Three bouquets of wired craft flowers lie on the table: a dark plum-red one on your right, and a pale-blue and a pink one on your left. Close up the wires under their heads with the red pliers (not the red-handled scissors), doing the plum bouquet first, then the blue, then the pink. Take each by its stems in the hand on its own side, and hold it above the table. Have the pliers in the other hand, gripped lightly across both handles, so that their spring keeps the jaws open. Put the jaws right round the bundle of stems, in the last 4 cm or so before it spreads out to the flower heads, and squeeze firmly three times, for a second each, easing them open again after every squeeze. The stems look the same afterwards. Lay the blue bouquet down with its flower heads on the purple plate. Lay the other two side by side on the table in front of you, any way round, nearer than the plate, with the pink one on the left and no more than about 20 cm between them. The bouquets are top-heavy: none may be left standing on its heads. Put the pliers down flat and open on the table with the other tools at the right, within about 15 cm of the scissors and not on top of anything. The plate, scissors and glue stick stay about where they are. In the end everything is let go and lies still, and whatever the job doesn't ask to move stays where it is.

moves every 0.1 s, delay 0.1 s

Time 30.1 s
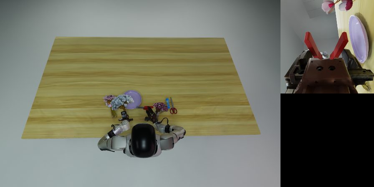C566 R510760332447499585490599495055e564727280 L471765317498579562403514479012e435732263

R496477504523493465500 L537504515492514489490
R497477505518495471500 L531501511494510491490
R498480503513497477500 L524499507495507493490
R499487501507498488500 L513499504497503496490
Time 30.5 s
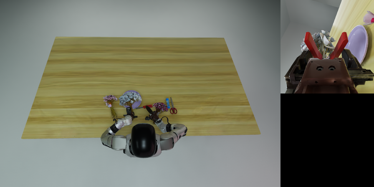C566 R510754333441502581523596514055e565724282 L481766322514582556403523490012e438733271

R499491501504499495500 L506499502
R499495501 L502500501
R499494503 L501499502
R499493503 L501499502
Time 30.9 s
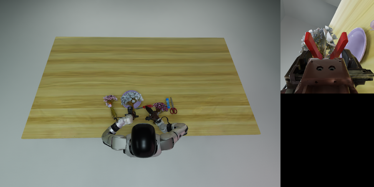C566 R510753333440505580531594517055e566722283 L484766322517583553404525492012e439733273

R499493503 L501498502
R499494502 L500498502
R500496502
R500497502
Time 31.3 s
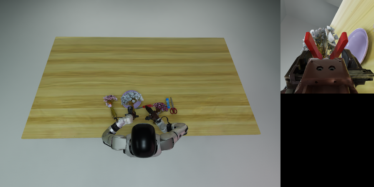C566 R509752333440504580531593519055e566721283 L484766322517583554404525492012e439733273

hold
hold
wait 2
R497498501
R493497502
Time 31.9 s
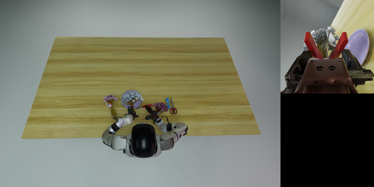C566 R509752333440503580530593519055e566722284 L484766322517583554404525492012e439733273

R487497501
R484500500
R488501499
R491503499
